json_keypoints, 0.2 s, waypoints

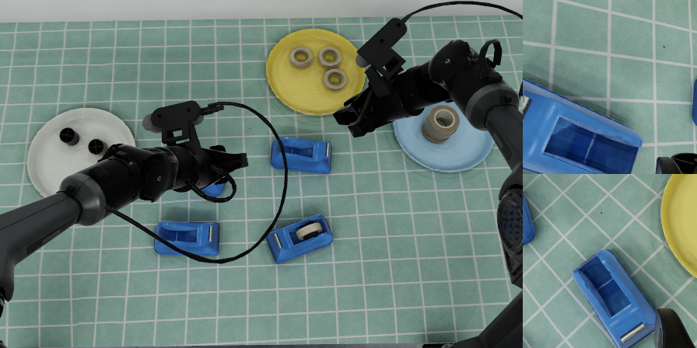R 382 -167 121, 24 53 -81, 73 -65 -21, 23. L 308 37 89, 40 -37 -84, 0 -92 40, 25. Camera -1 0 858, 35 -3 -93, -3 -100 3
{"right": {"points": [353.4, -230.2, 218.7, 366.8, -152.7, 125.6, 397.8, -180.7, 116.6]}, "left": {"points": [259.7, 81.7, 189.3, 308.2, 16.8, 98.0, 308.3, 58.2, 79.8]}}

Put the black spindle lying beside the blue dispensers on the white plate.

{"right": {"points": [334.3, -224.6, 228.2, 340.5, -151.3, 131.1, 375.0, -174.0, 125.1]}, "left": {"points": [245.9, 113.4, 182.0, 307.2, 53.5, 95.6, 306.0, 91.3, 78.4]}}
